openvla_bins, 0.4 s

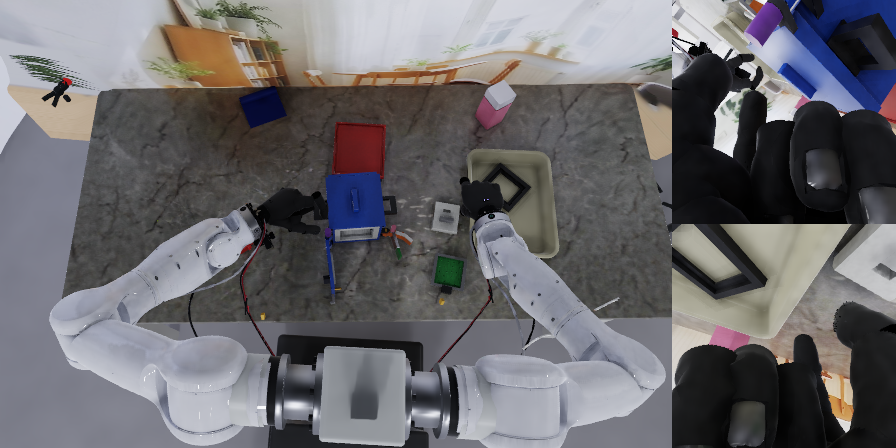R 336 -64 1286, -30 1 95, -30 95 -11, 24, tips -9 -126 211, -1 -153 199, -25 -123 111, 3 -113 108, 6 -116 93. L -34 -4 1166, 88 47 7, 43 -85 29, 20, tips 19 140 195, 29 164 185, -4 137 98, 19 125 96, 23 129 78. Camera 1277, 0 -34 -94

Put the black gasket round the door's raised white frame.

160 119 143 117 122 170 71 128 128 128 128 128 128 128 128 128 128 128 128 128 128 128 128 128 128 128 128 128 61 128 128 128 128 128 128 128 128 128 128 128 128 128 128 128
